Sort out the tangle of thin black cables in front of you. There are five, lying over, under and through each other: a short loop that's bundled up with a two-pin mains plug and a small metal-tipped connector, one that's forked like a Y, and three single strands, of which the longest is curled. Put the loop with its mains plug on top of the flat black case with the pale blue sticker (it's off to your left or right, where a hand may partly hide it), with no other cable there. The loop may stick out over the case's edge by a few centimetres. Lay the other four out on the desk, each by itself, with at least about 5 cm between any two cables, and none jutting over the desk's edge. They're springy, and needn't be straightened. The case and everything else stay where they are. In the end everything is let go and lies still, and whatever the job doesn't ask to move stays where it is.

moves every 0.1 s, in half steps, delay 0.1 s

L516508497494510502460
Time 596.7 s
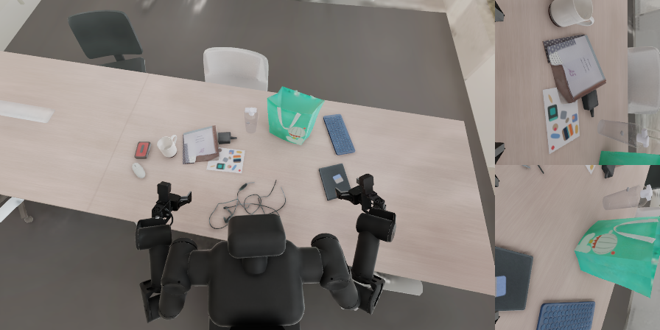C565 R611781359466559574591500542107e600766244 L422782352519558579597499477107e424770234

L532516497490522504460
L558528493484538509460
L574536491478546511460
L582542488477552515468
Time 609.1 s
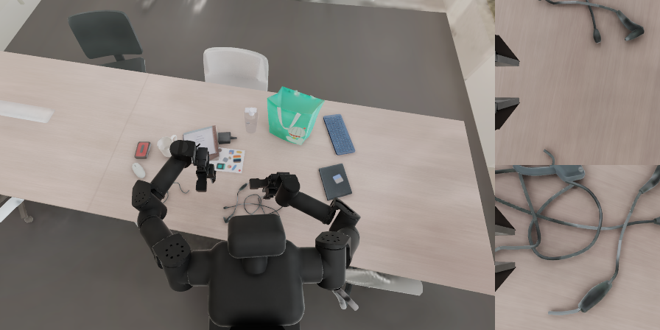C565 R522825358475597498489500599028e595760304 L450805369500600491400500500033e410737316

R504548494
R504540494
R502526496
R502518496
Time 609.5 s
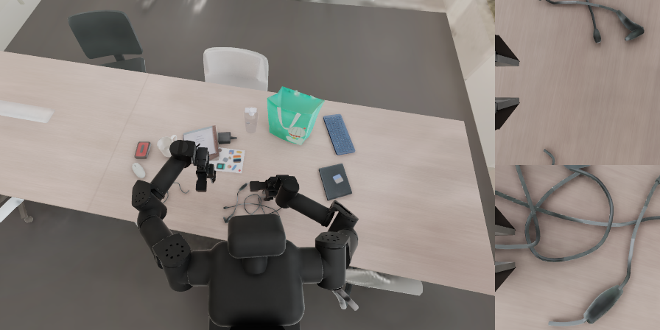C565 R523832358475597498489499599028e594762302 L450805369500600491400500500033e410737316

R500510498498502502473
R500508496498502500473
R504504492500500500483
R504504494
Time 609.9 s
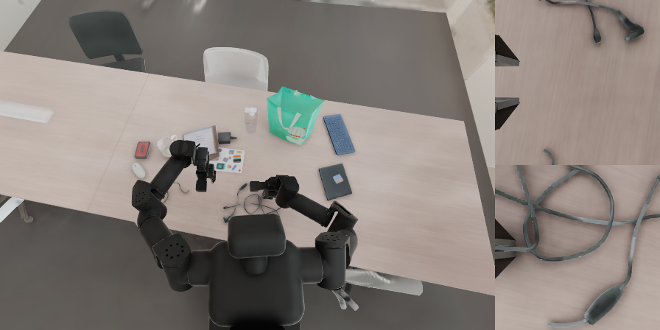C565 R522833358474597498489499599005e594762302 L450805369500600491400500500033e410737316

R504504492
R504504494
R504504494
R504504494
R504504494
R504504494
R504504496
R504504496
R512498507
R521494519
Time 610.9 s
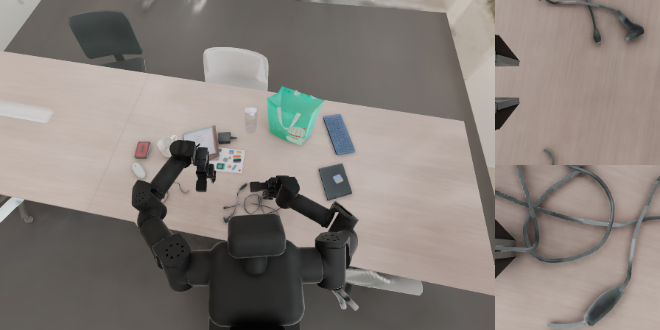C565 R523833358474596498489499599005e594762302 L450805369500600491400500500033e410737316

R536480538
R542464552
R540434552
R534410543
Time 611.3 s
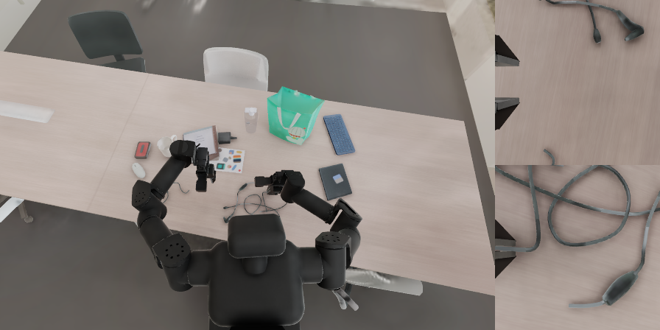C565 R529829364474597496489501599005e597759304 L450805369500600491400500500033e410737316

R526406537
R521414533
R517434523
R511448520
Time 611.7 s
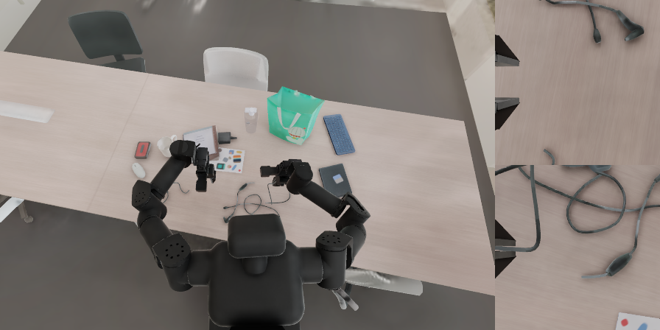C565 R535813369474597497489501599005e602753307 L450805369500600491400500500033e410737316

R505470512
R500486508
R500494502
R500494502
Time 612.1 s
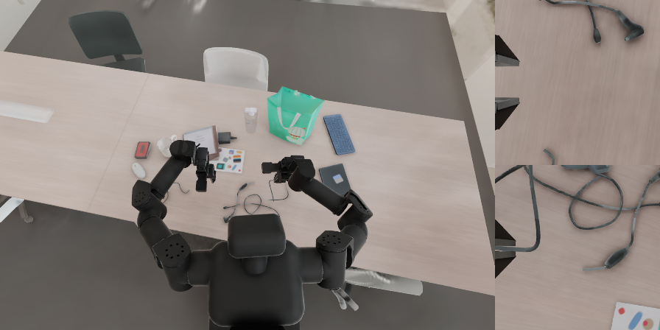C565 R536808371474597497489500599005e603751308 L450805369500600491400500500033e410737316

R500496502
R500496502
R500496502
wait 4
R515492519
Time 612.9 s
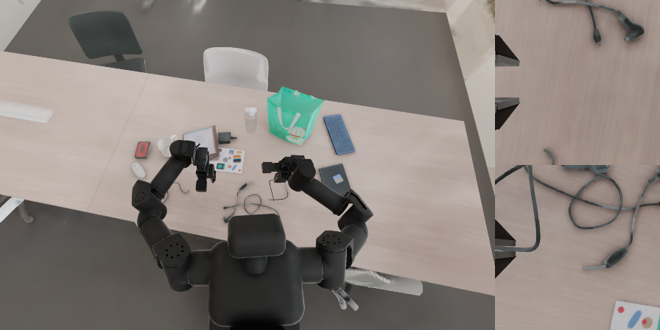C565 R536807371474597498489500599005e603751308 L450805369500600491400500500033e410737316

R528484539
R540528554
R543574556
R531606533
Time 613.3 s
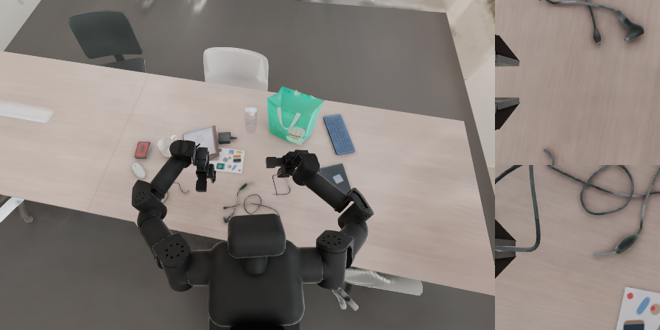C565 R542810379474597498488499599005e602750310 L450805369500600491400500500033e410737316

R519614515
R506594502
R504566498
R502532500498500498522
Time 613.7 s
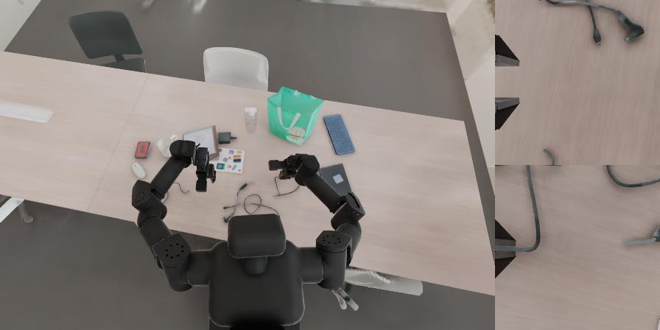C565 R545829384474596498489499599005e597754310 L450805369500600491400500500033e410737316

R502516496498500498522
R498506496500500500518
R498504498500500500505
R498504498
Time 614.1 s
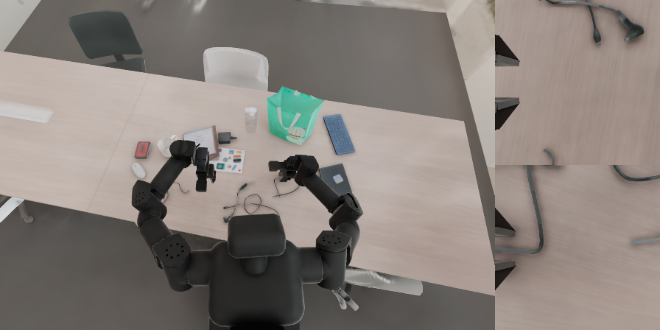C565 R546831384474597498490500599025e596754311 L450805369500600491400500500033e410737316

hold
hold
hold
R500482498 L520506493500500500492
R500462498 L537512486500500500492
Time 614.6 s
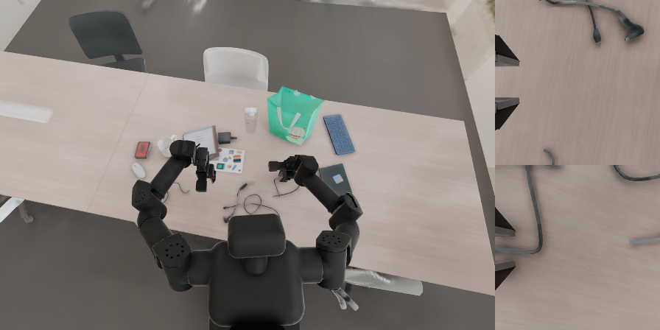C565 R545831383474597497490500599025e596754310 L450805369500600492400500500032e410738316

R502430496500504500500 L567524471500502500495
R502410492502506500500 L586530464
R499412478504512502500 L602542455
R500424460502518502500 L606550455e538530504
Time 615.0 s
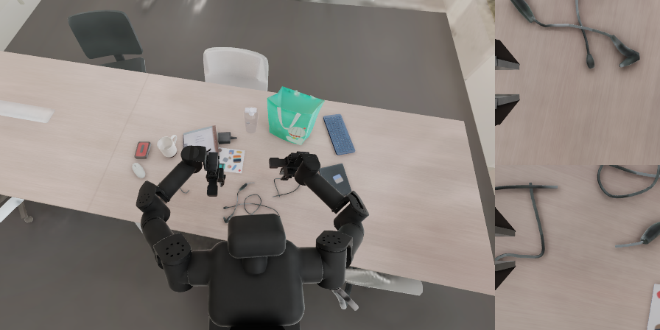C565 R546817381475597498494501600025e600752309 L464810365499600492400499499026e413742315

R500452456500516500500 L596556456e540528504
R498470466500514500500 L580558464
R499486480500508500500 L559550471
R502494494 L543542478
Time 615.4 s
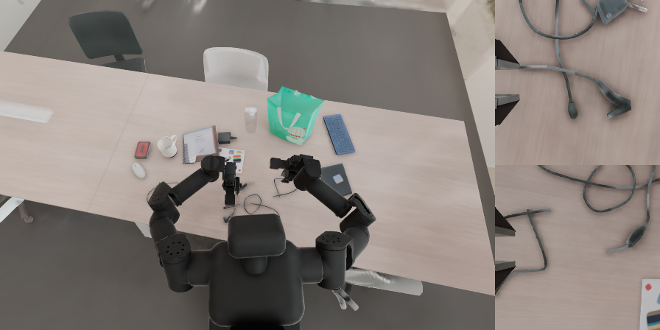C565 R546808374474597501505500600025e605752305 L482820358500600492400500500026e421748316

L518524489
L508508494
hold
hold
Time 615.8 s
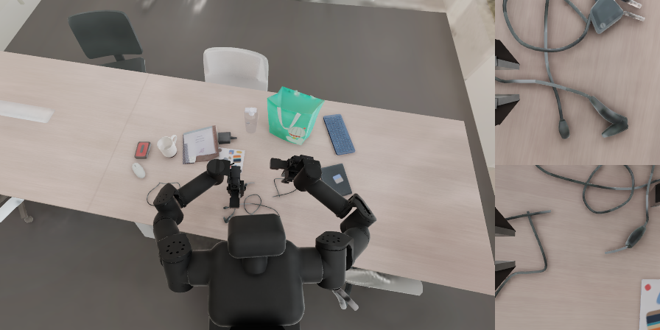C565 R546808374474597501505500600025e605752305 L485824356500600492400500500026e424750316

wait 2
L500518498
L500534498
L500540496
L500538496
L500528498
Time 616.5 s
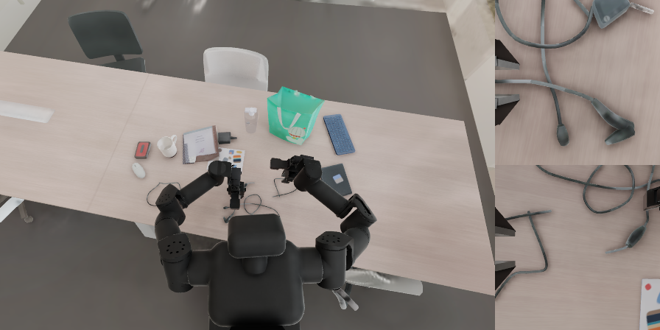C565 R546808374474597501505500600025e606752305 L485830356500600492400500500026e426751316

L500518498
L502512498
L500510498
L500508496498500500474
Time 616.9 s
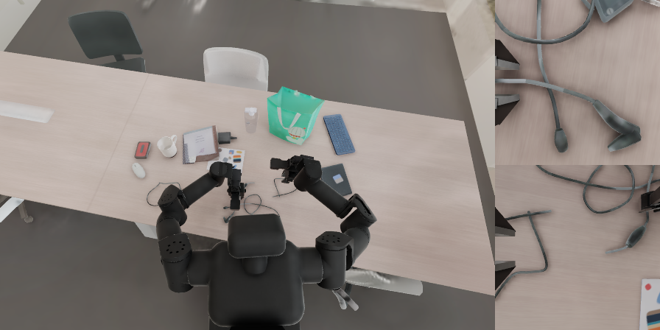C565 R546808374474597501505500600025e606752305 L485834356500600492400500500026e427752316

L500504498500500500474
L500502498500500500485
hold
L498502498
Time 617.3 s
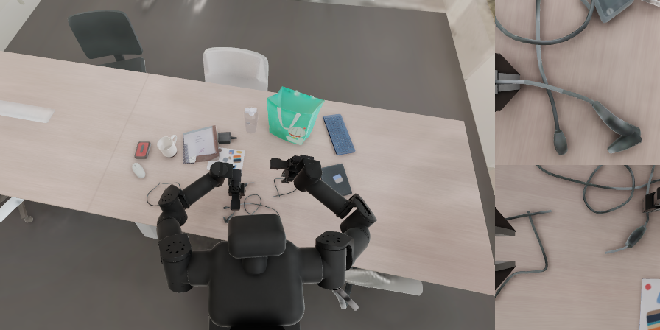C565 R546808374474597501505500600025e606752305 L485834356500600492400500500004e427752316

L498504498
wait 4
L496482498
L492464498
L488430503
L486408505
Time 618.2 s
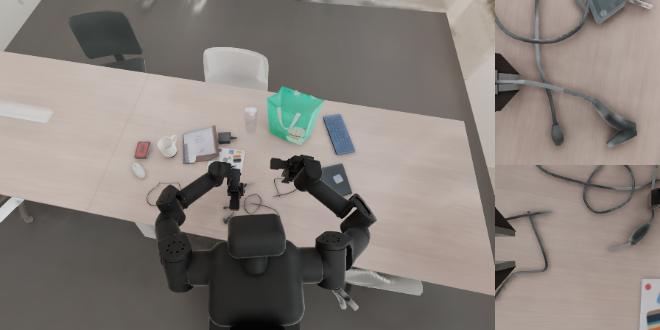C565 R546808374474597501505500600025e606752305 L484829355499600490400499500004e425751315

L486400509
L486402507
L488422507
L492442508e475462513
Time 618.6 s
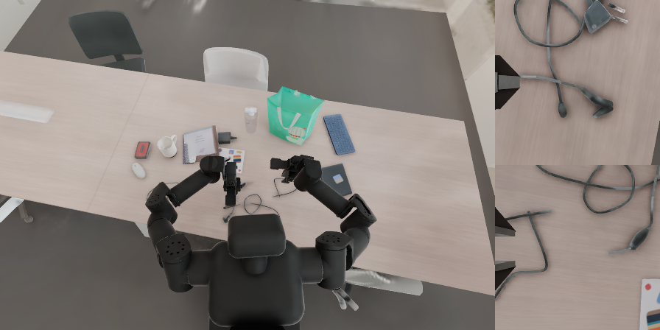C565 R546808374474597501505500600025e606752305 L481811355499600490400499500000e418747315

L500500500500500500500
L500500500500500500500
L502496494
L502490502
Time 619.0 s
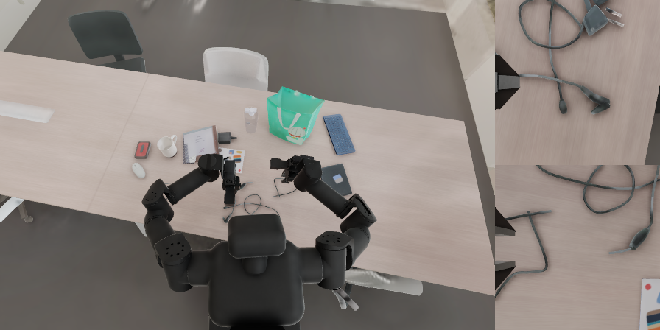C565 R546808374474597501505500600025e606752305 L481808355500599490400500500000e416743316

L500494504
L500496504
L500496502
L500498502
